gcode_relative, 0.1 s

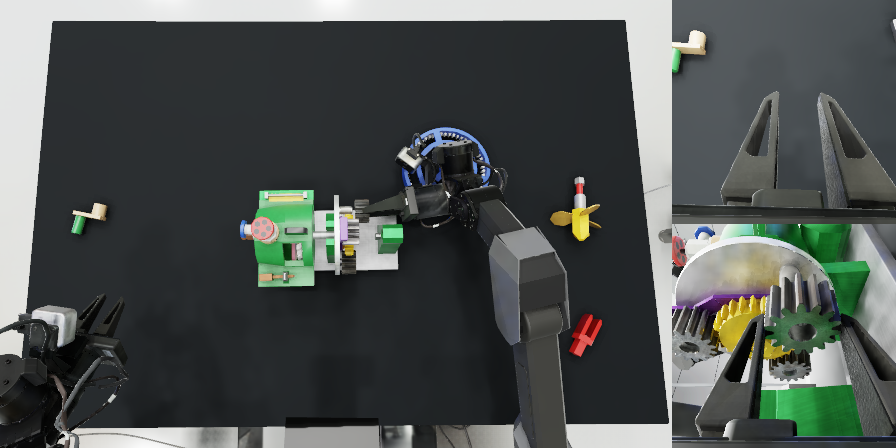R 456 -52 65, -17 99 -2, 3 -2 -100, 42. L 297 340 191, 78 -12 -61, -15 -99 0, 21. Camera 325 3 853, 14 0 -99, 0 -100 0

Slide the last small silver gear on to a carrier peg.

T1 G91 G1 X-0.4 Y0.3 Z-0.4 A0.0 B0.0 C0.0 S0.0
